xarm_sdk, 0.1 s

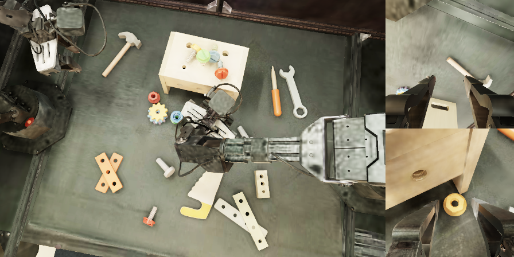R 114 -53 18, 69 -35 -64, -47 -88 -2, 45. L 152 341 115, 11 -29 -95, 94 35 0, 42. Camera -104 -7 695, 21 4 -98, 17 -99 0
right.set_servo_cartesian([113.5, -52.7, 18.4, -178.3, -50.5, -29.3])
right.set_gripper_position(697)
left.set_servo_cartesian([152.4, 341.2, 115.4, 179.9, 17.7, 110.2])
left.set_gripper_position(653)

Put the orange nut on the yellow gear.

right.set_servo_cartesian([113.6, -50.9, 20.0, -178.3, -50.3, -29.2])
right.set_gripper_position(689)
left.set_servo_cartesian([152.3, 341.4, 115.4, 179.8, 17.8, 110.1])
left.set_gripper_position(647)
